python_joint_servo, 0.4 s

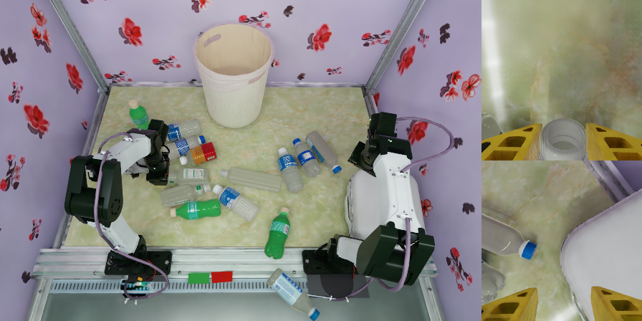R joints -13 70 63 -60 9 20, 260 -396 172, 34 -25 -91, -58 -81 1, 37. L joints -9 98 60 -53 -1 -103, 283 261 34, 0 2 -100, 100 5 0, 29. Camera -165 0 946, 49 -1 -87, -1 -100 1
right.servo_j([-0.228, 1.220, 1.099, -1.043, 0.165, 0.353])
right.gripper.move(0.037)
left.servo_j([-0.166, 1.702, 1.052, -0.917, -0.020, -1.793])
left.gripper.move(0.029)

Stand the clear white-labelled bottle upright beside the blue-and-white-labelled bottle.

right.gripper.move(0.036)
left.servo_j([-0.165, 1.687, 1.125, -1.055, -0.020, -1.791])
left.gripper.move(0.000)
